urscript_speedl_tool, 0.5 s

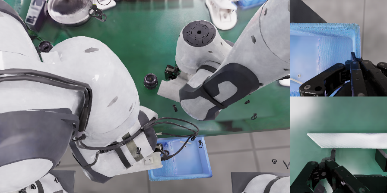R 104 857 339, 2 100 5, -94 0 35, 69. L -16 921 103, 26 90 -34, -96 22 -16, 3. Camera 863, -3 94 34, 100 3 0

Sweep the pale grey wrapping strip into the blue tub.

speedl(in_tool([0.058, -0.003, -0.002, -0.02, -0.01, -0.31]), a=5) # right
rq_move(56) # right
speedl(in_tool([0.000, 0.000, 0.000, 0.00, 0.00, 0.00]), a=5) # left
rq_move(255) # left
